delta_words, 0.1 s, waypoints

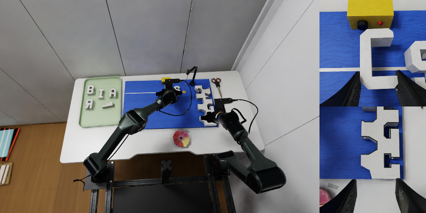R 286 881 418, -3 87 49, 100 0 6, 46. L 57 1001 652, -2 75 66, 100 -1 5, 38. Camera 1057, 0 88 47, 100 0 0

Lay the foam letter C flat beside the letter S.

R right 1 away 1 tipaway 0 open 1 L right 4 down 14 near 4 cw 1 close 21
